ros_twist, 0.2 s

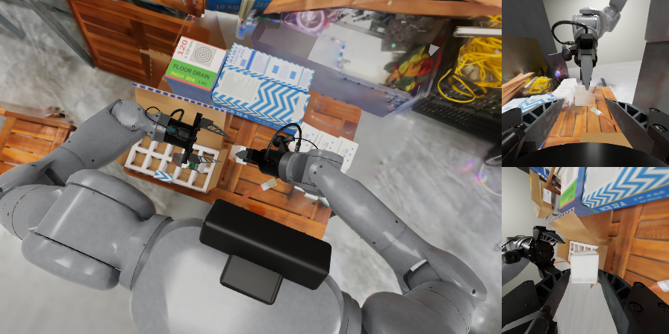R 252 109 192, 0 77 -63, 17 -62 -76, 41. L 250 173 198, 14 -95 -27, -98 -11 -14, 70. Camera 71 18 1021, 19 7 -98, 38 -92 1

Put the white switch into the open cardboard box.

right_twist: {linear: {x: 0.000, y: 0.000, z: 0.000}, angular: {x: 0.00, y: 0.00, z: 0.00}}
right_gripper: {position: 0.000}
left_twist: {linear: {x: 0.009, y: -0.051, z: -0.017}, angular: {x: 0.00, y: 0.00, z: 0.00}}
left_gripper: {position: 0.070}
